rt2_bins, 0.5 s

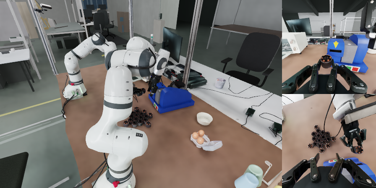R 451 -112 202, -28 9 -96, 31 95 0, 68. L 479 44 128, 96 1 -26, 1 -100 2, 43. Camera -126 -927 853, 43 71 -55, 86 -52 0

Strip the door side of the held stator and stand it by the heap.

0 128 128 128 128 128 128 58 137 116 127 128 128 126 245
